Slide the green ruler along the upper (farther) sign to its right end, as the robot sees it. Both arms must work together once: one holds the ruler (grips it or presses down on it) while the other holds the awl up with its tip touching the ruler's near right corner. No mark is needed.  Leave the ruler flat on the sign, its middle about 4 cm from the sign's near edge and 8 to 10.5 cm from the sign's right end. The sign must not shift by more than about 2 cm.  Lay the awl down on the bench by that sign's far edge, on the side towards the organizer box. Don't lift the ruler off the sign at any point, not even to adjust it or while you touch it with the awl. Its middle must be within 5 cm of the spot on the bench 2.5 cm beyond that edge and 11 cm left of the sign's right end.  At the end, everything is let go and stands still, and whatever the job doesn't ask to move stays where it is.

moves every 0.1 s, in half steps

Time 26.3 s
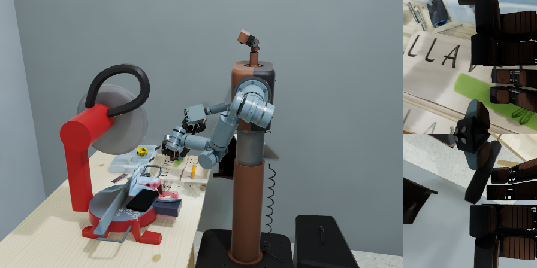C520 R485684765514588546595501469016e562666812 L465705710502587451445542572019e515657628

R500504500
R498504502
R498504502
R498504502
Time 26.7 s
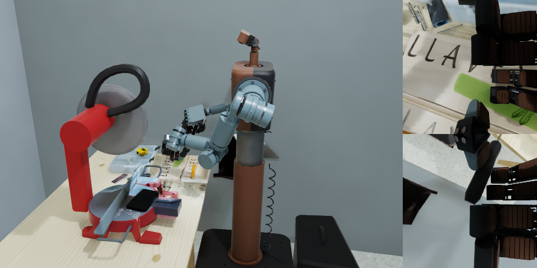C520 R485685765514588546595501469016e562666813 L465705710502587451445542572019e515657628

R500504502
R500504502
R498504502
R498504502
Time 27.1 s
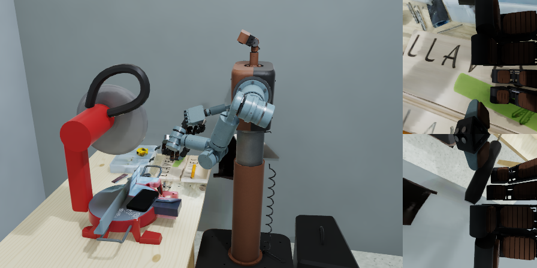C520 R484686765514588546595501469016e562666813 L465705710502587451445542572019e515657628

R498504502
R500504500
R500504500
R498504502
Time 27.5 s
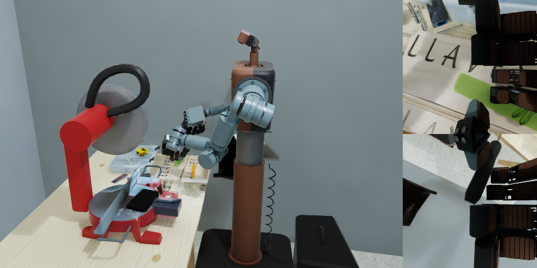C520 R484686765514588546595501469016e562666813 L465705710502587451445542572019e515657628

R498504502
hold
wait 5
R500502500
hold
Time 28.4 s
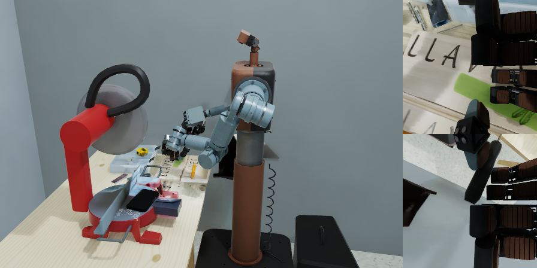C520 R484687765514588546595501469016e563665814 L465705710502587451445542572019e515657628

hold
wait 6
R500494502 L500488498
R501488504 L499476494
R500486502 L499474492
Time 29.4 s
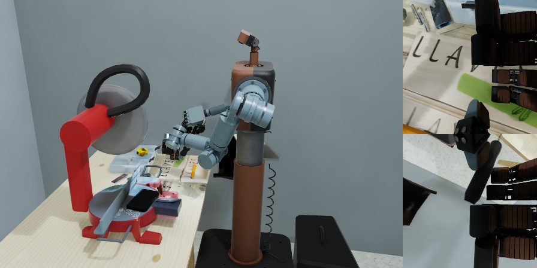C520 R484686766514588546595501470016e563665814 L466703709502587451445542572021e515657627

R500488502 L499474492
R501488504 L497474492
R501488504 L497474492
R488488500 L498480488502500502517
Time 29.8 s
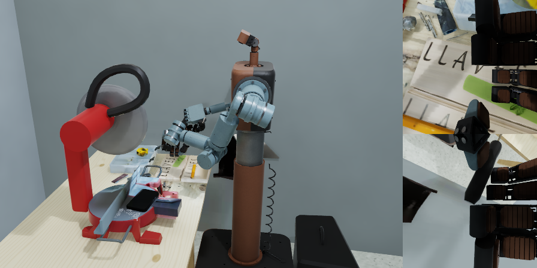C520 R484683766514588546595501470016e562665814 L465697707502587451445542572026e514658626

R477490495498498502493 L500486484502498502517
R475488494497498505493 L501490480502498500506
R475490498499498504493 L501488482
R473490496499498504493 L501488482502498502500
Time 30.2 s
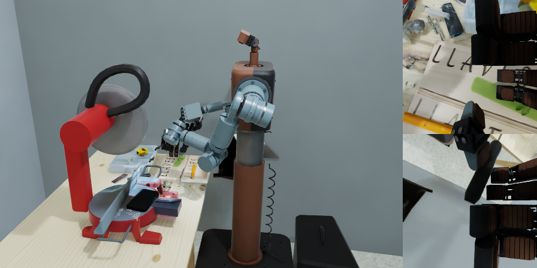C520 R479681766511588545596503471016e558665814 L465695703502588452444541572037e515660623

R475490496498498502493 L501488482504498501500
R475490496498498502493 L501490480
R481492497 L500494486
R481496495497498505493 L500494486502498502518
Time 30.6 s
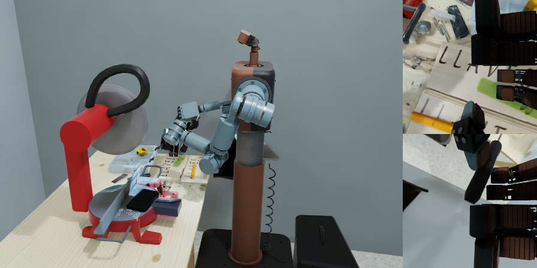C520 R474680764509590544596504472016e555664814 L466693699502588453443539572042e516661620

R476500489495496507493 L501494482504498501518
R476502489497496507493 L503494477504498499508
R475500492497496507493 L503494477
R474500490497496507493 L501494478502498502500
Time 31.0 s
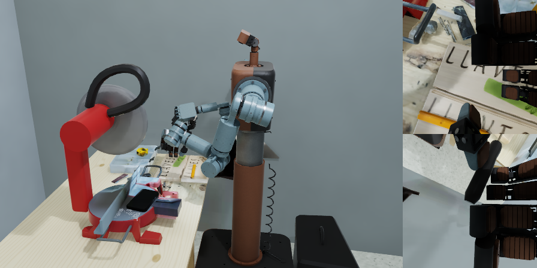C520 R469680762503591541597508475016e554663815 L466692694502590456442537573054e517664617

R474500490499496506493 L501494478504498501500
R476502489497496507493 L503494479
R483500494497498505493 L502496484
R485504492499496504493 L500494484502500500518
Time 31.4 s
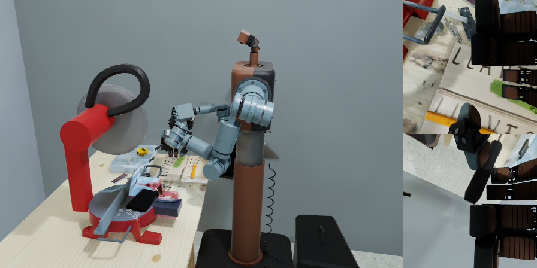C520 R464680759498592539597511478016e553663815 L466690690502590457442536573059e518665613

R482508484497496507493 L501494482504498501518
R480510487497496507493 L501494480504498501507
R480510485497494508493 L503494477
R482510484497496508493 L501494478502498500500
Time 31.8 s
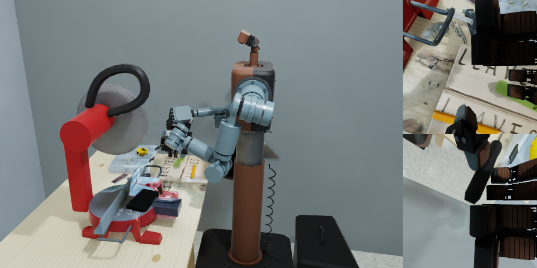C520 R460682756492593535597516481016e552662815 L467689686502591460441534573071e519667610

R480510485497496507493 L501494478504498501500
R480510485497496507493 L503494479
R486506490 L502496486502498500500
R488510490499496504493 L502494484502498500518
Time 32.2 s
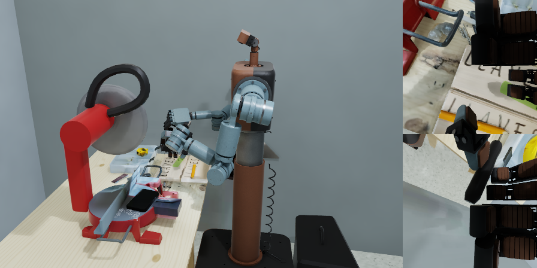C520 R456684753487594533597520483016e551662814 L467688682502592462440532573076e520668606

R486512484497496507493 L503494479504498499518
R486514484499496506493 L501494480504498501508
R485514482497496507493 L501494480
R484514484499496506493 L501494478502498500500
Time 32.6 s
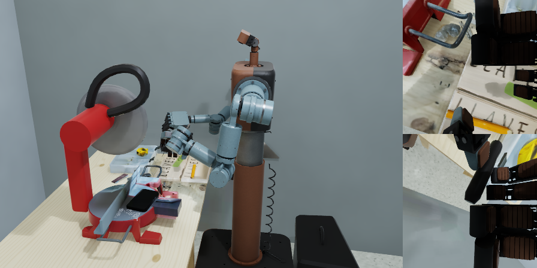C520 R453687749481594530596524485016e549662813 L468686678503593464439530573088e522669603

R485512482499496506493 L501494478e513506492
R485512482497496507493 L503494479504500501500e513506492
R488510488499496504493 L502494486
R490510487499496504493 L502496484502498500518
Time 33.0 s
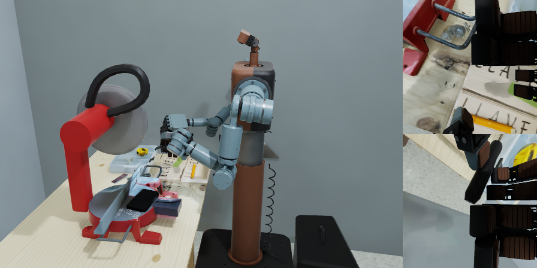C520 R450690746477593527595527488016e546662811 L468685673503594466438528574093e523670600

R488514484497496507493 L501494480502498500518
R487516482497496507493 L503494477502498500508
R487514482497496507493 L503494477502498502500
R487514482499496506493 L501494480504498501500
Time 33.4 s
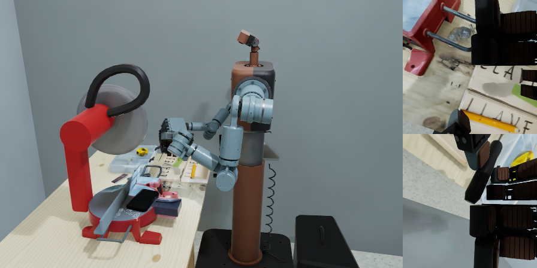C520 R448693741472593523594531490016e543661809 L469683669503595469437526573105e525671597

R487514482499496506493 L501494480
R488514484499498506493 L503494479
R490510487499498504493 L502496484502498500500
R492510485499496504493 L500496486504498501518
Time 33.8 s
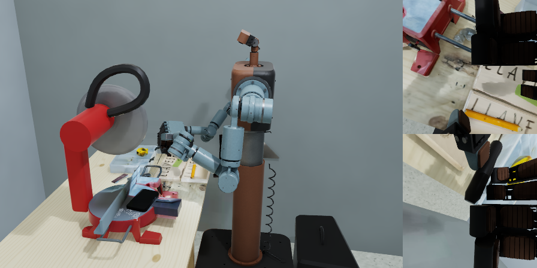C520 R445696738468592521593535492016e540661805 L469682665503595470436525573110e526672593

R492510487499498504493 L502496486502500502518
R494510487499498504493 L502496486502500500508
R494508487 L500496488
R495508491498498502493 L501498490
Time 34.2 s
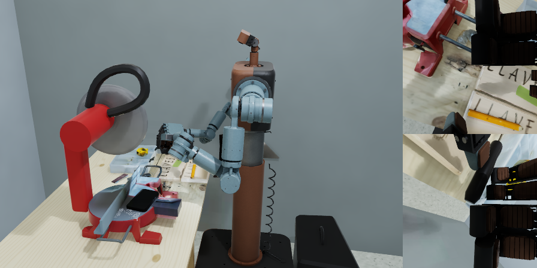C520 R444698735465592519593537493016e538661802 L469682662503596472436523573122e526672591

R495508491499498504493 L501498490502498500500
R495506491 L501496490
R497504490498498502493 L501498492
R497504492 L501498494
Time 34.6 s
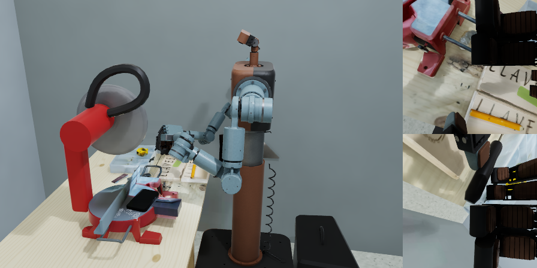C520 R443700734463591518592538493016e537661800 L469681660503596473436523573122e527672589

R495506495 L501498494
R497504494498498502493 L501498494
R497502494 L501498494502498502500
R497504496 L499498494
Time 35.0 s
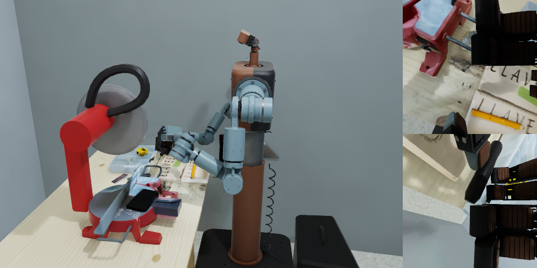C520 R442701733462591517592539494016e536661798 L470681659503596474435522573122e528672588

R497502494 L501500496
R497502494 L501498496
R499502496498498502493 L499498496
R499502496 L499498496
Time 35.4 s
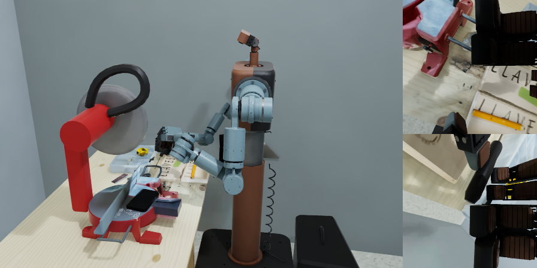C520 R442702732461591516591540494016e536661797 L470680658503596474435522573122e528672588

R497502496
R497502496 L500500498
R497502496 L499498496
R497502496500500502493 L501498496
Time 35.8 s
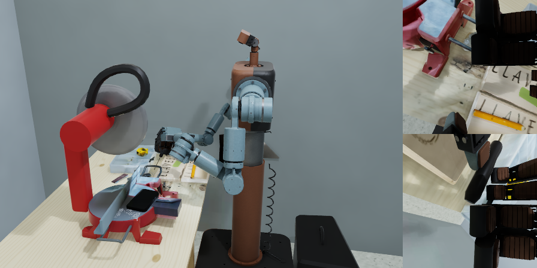C520 R442702731461591516591540494016e536661796 L470680658503596474435522573122e528672587

R499502496 L501498496
R499502496498498502493 L499500496502500500500
R497502496 L499500496
hold
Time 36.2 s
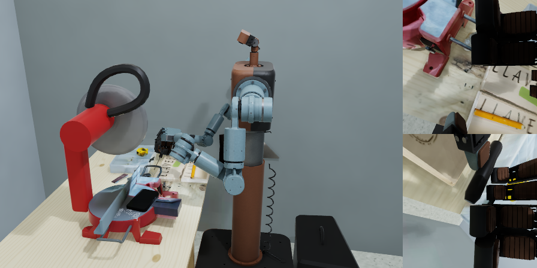C520 R441703731460590515591541495015e535661794 L470680657503597474435521573122e528672586

hold
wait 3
R500502500
R498504500
R498504500
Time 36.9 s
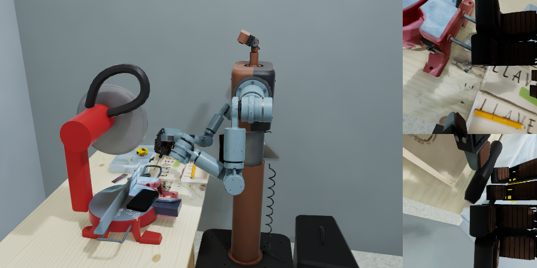C520 R441703730460590515591542495015e535661794 L470680657503597474435521573122e528672586

R498504500
R500504500
R500504500
R500504500
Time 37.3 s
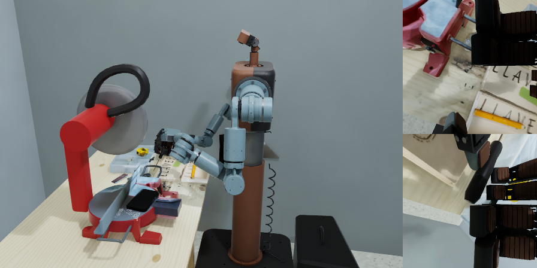C520 R441704730459590515591542495015e535661793 L470680657503597474435521573122e528672586

R500504500
R500506500
R500506498
R500506500
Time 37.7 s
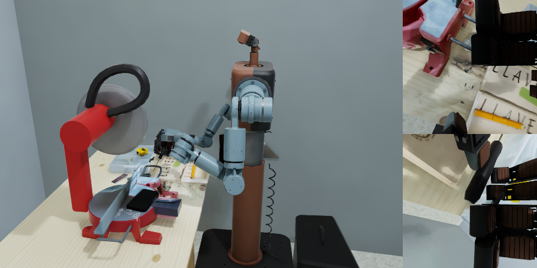C520 R440705730459590515591542495015e535661792 L470680657503597474435521573122e528672586

R500504500
R500504500
R500506500
R500506500
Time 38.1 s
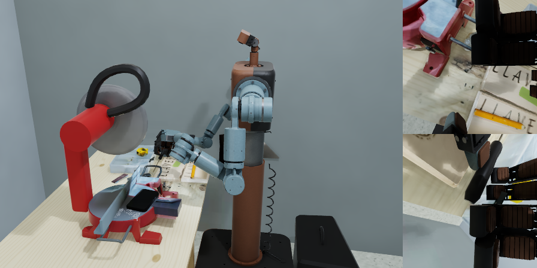C520 R440705730459590515591542495015e535661791 L470680657503597474435521573122e528672586

R500506500
R500506500
R500500500
hold
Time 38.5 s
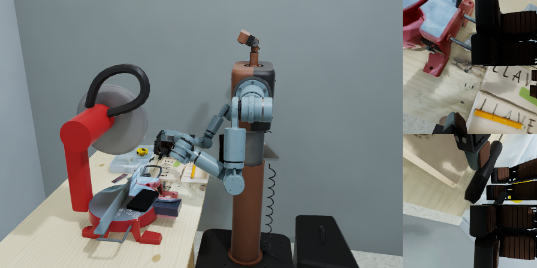C520 R440705730459590515590542495015e535661791 L470680657503597474435521573122e528672586

hold
hold
hold
R498500500500500500514
R498498500500500500513
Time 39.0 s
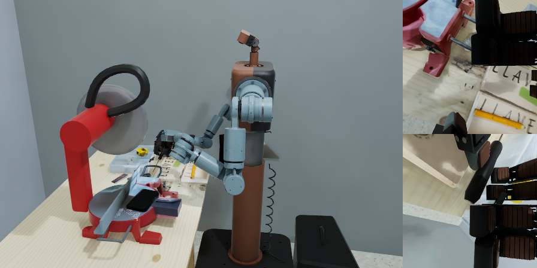C520 R440706730459590515590542495017e535661791 L470680657503597474435521573122e528672586

R500496500500500500522
R500496500500500500512
R500496500500500500505
hold
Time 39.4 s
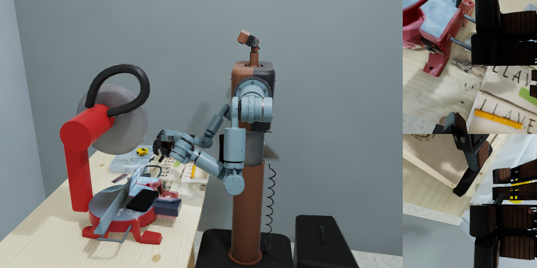C520 R441705730459590515591542495027e535661793 L470680657503597474435521573122e528672586

R503460504500500500512
R507424507500500500512
R519412518498500500540
R530412524498500500540
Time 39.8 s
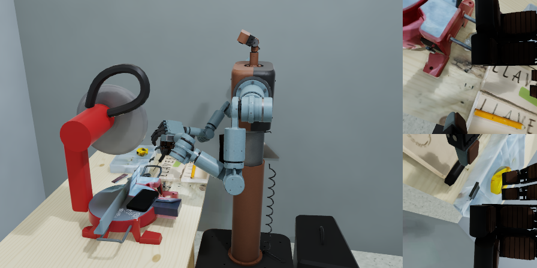C520 R444690732458590516590543495067e537660803 L470680657503597474435521573122e528672586

R537420531496500501540
R541428532498500500540
R523462521500500498540
R507492503498498498537
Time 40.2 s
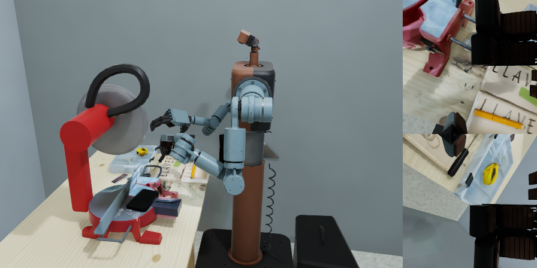C520 R450678738459590515590542495129e542659813 L470680657503597474435521573122e528672586

R500500500500500500523
R500500500500500500507
hold
hold
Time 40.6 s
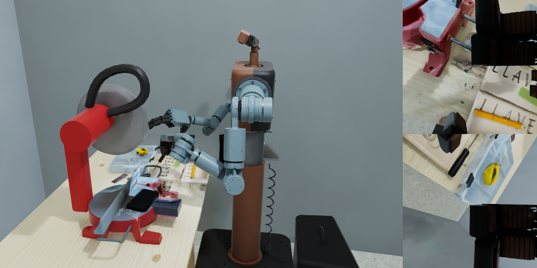C520 R450678738459590514591542495143e542659813 L470680657503597474435521573122e528672586

hold
hold
hold
hold
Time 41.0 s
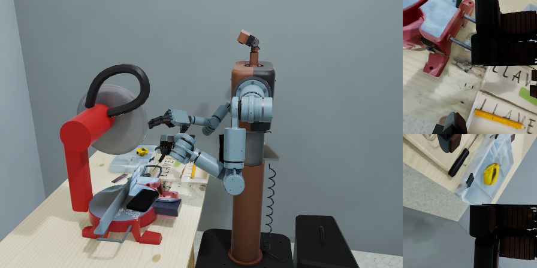C520 R450678738459590514591542495143e542659813 L470680657503597474435521573122e528672586

hold
hold
hold
hold
